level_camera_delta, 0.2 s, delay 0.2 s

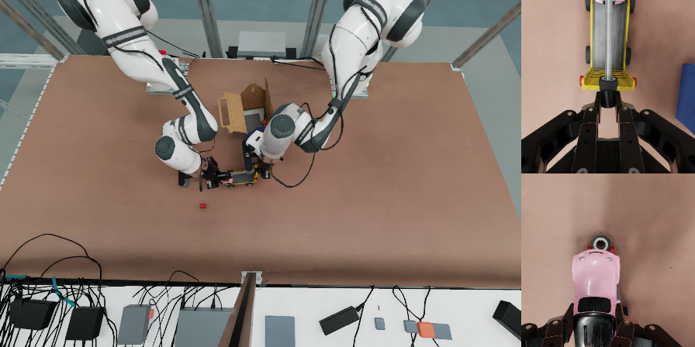R -182 873 272, 26 97 3, -12 0 99, 45. L 6 827 295, -17 99 -1, -14 -2 99, 20. Camera 932, 1 95 32, 100 -1 0

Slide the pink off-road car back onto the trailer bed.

R533500505501500501460 L500500500500500500480
